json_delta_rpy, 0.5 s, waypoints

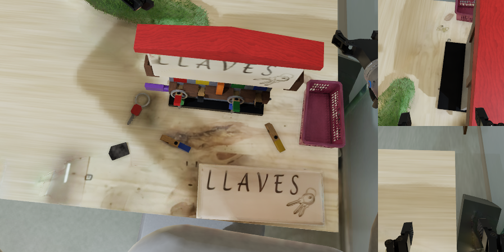R 578 -238 173, 83 9 -56, 13 -99 3, 72. L 491 188 360, 17 -65 -74, -97 -25 0, 72. Camera 130 53 841, 27 5 -96, 17 -99 0

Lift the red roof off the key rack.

{"left": {"position": {"x": -53.9, "y": -127.6, "z": -25.7}, "rotation": {"roll": 2.0, "pitch": 0.5, "yaw": -10.2}}}
